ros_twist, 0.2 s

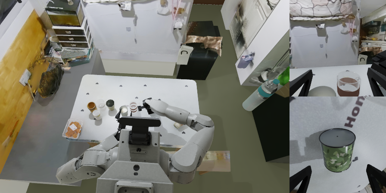R 556 -53 105, 33 -12 -94, 91 31 28, 88. L 461 150 187, 94 -17 31, -18 -98 2, 89. Camera -131 -38 1462, 50 3 -86, 6 -100 0

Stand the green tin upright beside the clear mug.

right_twist: {linear: {x: 0.027, y: -0.006, z: -0.108}, angular: {x: 0.01, y: -0.04, z: 0.07}}
right_gripper: {position: 0.090}
left_twist: {linear: {x: 0.000, y: 0.000, z: 0.000}, angular: {x: 0.00, y: 0.00, z: 0.00}}
left_gripper: {position: 0.090}
